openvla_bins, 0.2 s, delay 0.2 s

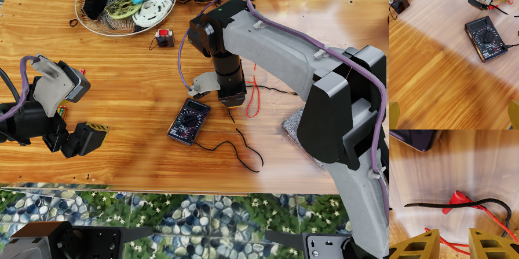R 105 -86 603, 25 41 88, -3 -90 43, 20. L -205 -34 432, 52 -18 84, 67 69 -26, 93. Camera 572, -4 -38 -93

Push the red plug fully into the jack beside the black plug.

129 131 128 132 138 152 56 128 128 128 128 128 128 255
